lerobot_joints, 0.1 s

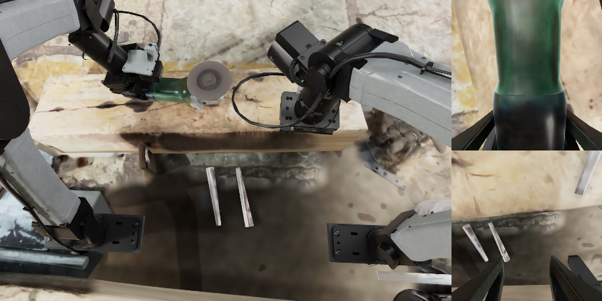R joints 40 95 71 -66 2 43, 229 -126 247, 3 -2 -100, -5 -100 2, 49. L joints -2 116 79 -57 24 97, 349 230 183, -7 -40 -91, -99 15 1, 58. Camera 14 9 787, 28 3 -96, 4 -100 -2
{"right_j1.pos": 39.9, "right_j2.pos": 94.7, "right_j3.pos": 71.2, "right_j4.pos": -65.7, "right_j5.pos": 2.0, "right_j6.pos": 42.7, "right_grip.pos": 50, "left_j1.pos": -1.9, "left_j2.pos": 115.6, "left_j3.pos": 78.9, "left_j4.pos": -57.0, "left_j5.pos": 23.6, "left_j6.pos": 96.9, "left_grip.pos": 59}

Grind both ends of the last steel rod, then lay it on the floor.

{"right_j1.pos": 34.2, "right_j2.pos": 95.7, "right_j3.pos": 75.1, "right_j4.pos": -67.2, "right_j5.pos": 2.2, "right_j6.pos": 38.0, "right_grip.pos": 51, "left_j1.pos": -1.9, "left_j2.pos": 115.6, "left_j3.pos": 78.9, "left_j4.pos": -57.0, "left_j5.pos": 23.6, "left_j6.pos": 96.9, "left_grip.pos": 17}
